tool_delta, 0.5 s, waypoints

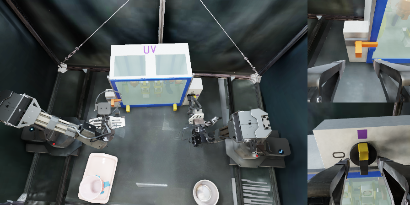R 200 870 386, -5 0 100, -1 100 0, 39. L -201 843 316, -4 57 82, 100 0 4, 44. Camera 1000, 1 92 39, 100 -1 0

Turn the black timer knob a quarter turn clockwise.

R500499470500500499501 L500500500500500500501
